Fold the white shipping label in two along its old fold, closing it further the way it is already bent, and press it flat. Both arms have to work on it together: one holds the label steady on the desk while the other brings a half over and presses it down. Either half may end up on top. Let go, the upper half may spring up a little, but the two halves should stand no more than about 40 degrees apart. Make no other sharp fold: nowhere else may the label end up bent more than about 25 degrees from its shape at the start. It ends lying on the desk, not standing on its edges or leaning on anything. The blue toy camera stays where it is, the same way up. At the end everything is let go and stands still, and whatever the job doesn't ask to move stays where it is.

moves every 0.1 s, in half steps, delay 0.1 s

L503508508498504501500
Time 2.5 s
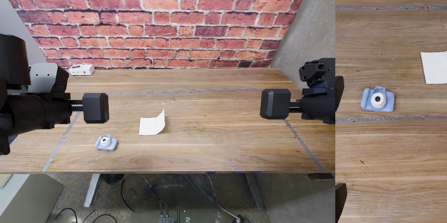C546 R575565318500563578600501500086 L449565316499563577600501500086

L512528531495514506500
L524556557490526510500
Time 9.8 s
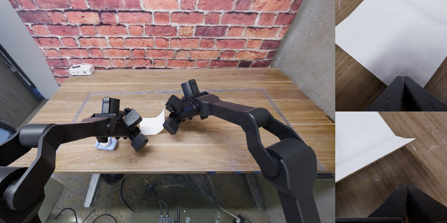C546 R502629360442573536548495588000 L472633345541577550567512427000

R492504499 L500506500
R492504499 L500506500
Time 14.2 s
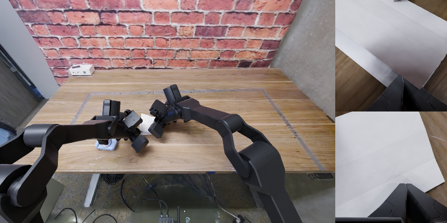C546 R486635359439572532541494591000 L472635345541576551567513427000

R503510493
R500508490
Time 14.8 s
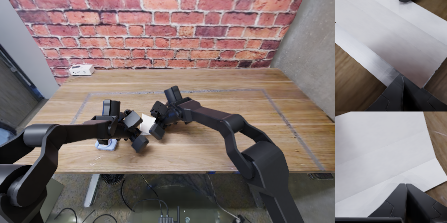C546 R486635357439572532541494591000 L472635345541576551567513427000

R499506496
R498506497 L499504498
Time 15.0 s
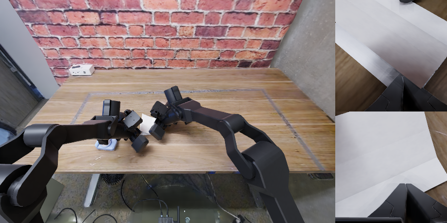C546 R486635357439572532541494591000 L472635345541576551567513427000

R498506497 L499504498
R498506497
R498506497 L499504498
L499504498
R500504497
R500506497
R500506497
L499504498
L500504497
R500504497 L499504498
R498504497
R500506497 L500504497
L499504498
R498502497 L500504497
hold
L499504498
hold
R499504498
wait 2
L499496498
L498490497
L491484491
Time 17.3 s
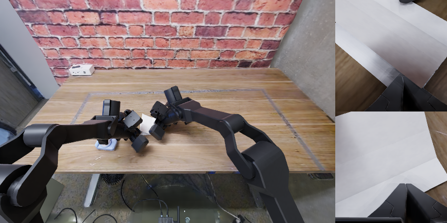C546 R486635357439572532541494591000 L472635345541576550567512427000

L487480485500498503500
R502504499 L487480485
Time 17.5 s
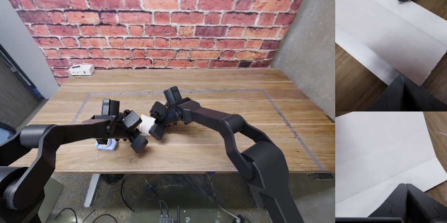C546 R486635357439572532540494591000 L471634343540577549567512427000

R502500499 L487478485502496499500
R500498500 L488480484
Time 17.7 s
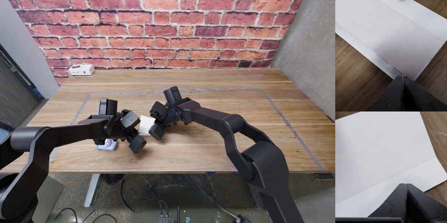C546 R486635357439572532540494591000 L470632342539577550568512427000

L487478482502496499500
R501496502 L486478483
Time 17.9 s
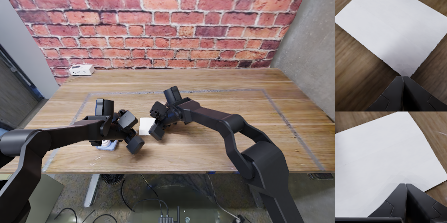C546 R486635357439572532540494591000 L468630340539577550569512428000

R501496502 L490486490
R503476500500498500540 L487470489501496502540
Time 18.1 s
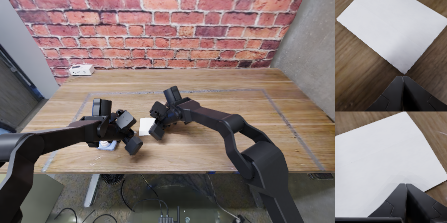C546 R486635357439573531540494591000 L467628338539577551569512429000

R507456500500500500540 L484452482500496500540
R514426500501502502540 L485444479500496500540
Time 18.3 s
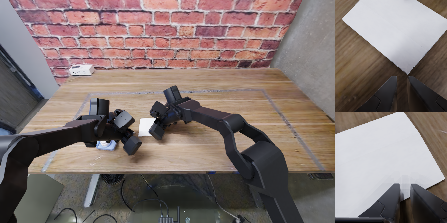C546 R486634356439574530540496591019 L466626337538577551570512430018

R520408500503504500540 L484448482500496500540
R520414500503504500539 L491454487503496500538
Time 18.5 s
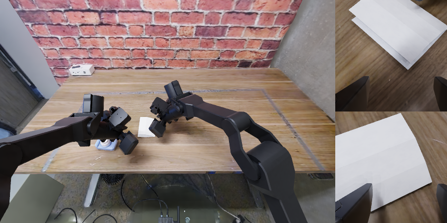C546 R488627356439573531541496591053 L464620335537577551571512431053

R518430502503502500528 L493460493503498500527
R508460501501500502506 L495480496500500500506
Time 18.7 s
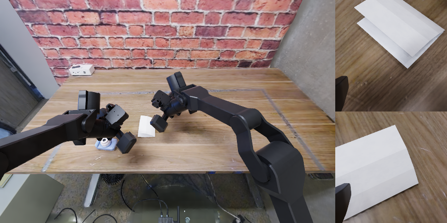C546 R490619356440573532542495591084 L463616334536577552572512432084

R505482504 L500490500
R501492502
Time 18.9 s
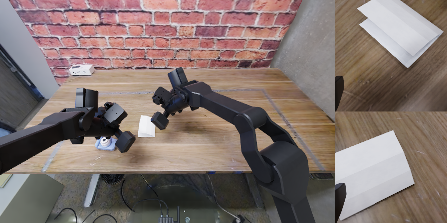C546 R491616356440573532542496591086 L463615333536577552572512432086

R500494500
R502494503 L498496501
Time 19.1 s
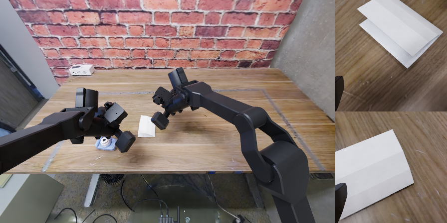C546 R491617356440574531542496591085 L463615333537577552572512432086

R500492503 L498496501
R500492503 L500496503
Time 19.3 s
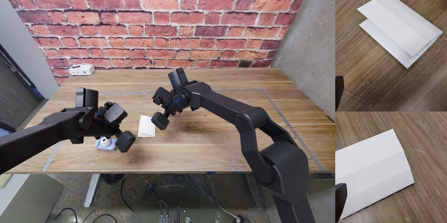C546 R491617356440573531542496591085 L463615334537577552572512432086

R501494502
hold
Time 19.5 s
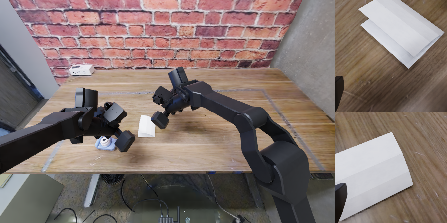C546 R491616356440573532542495591085 L463614334536577552572512432086

hold
hold
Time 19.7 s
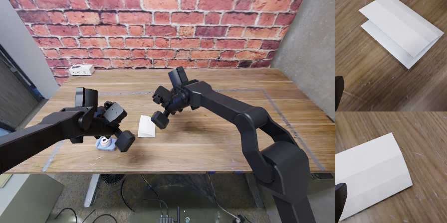C546 R491616356440573532542495591085 L463614334536577552572512432086

hold
hold
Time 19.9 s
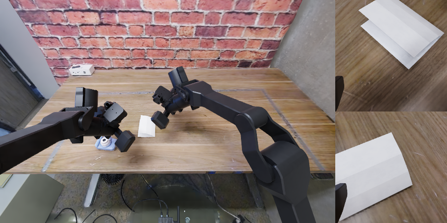C546 R491616356440573532542495591085 L463614334536577552572512432086

hold
hold
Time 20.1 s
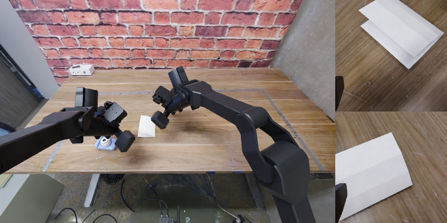C546 R491616356440573532542495591085 L463614334537577552572512432086

hold
hold
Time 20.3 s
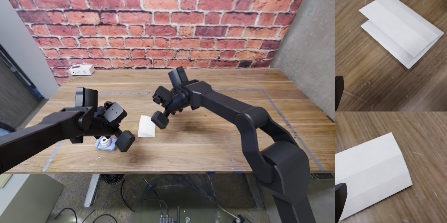C546 R491616356440573532542495591085 L463614334537577552572512432086

hold
hold
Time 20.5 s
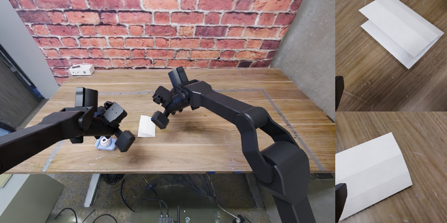C546 R491616356440573532542495591085 L463614334537577552572512432086

hold
hold
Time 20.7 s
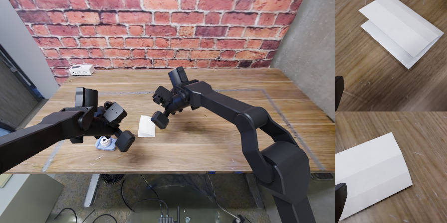C546 R491616356440573532542495591085 L463614334537577552572512432086

done
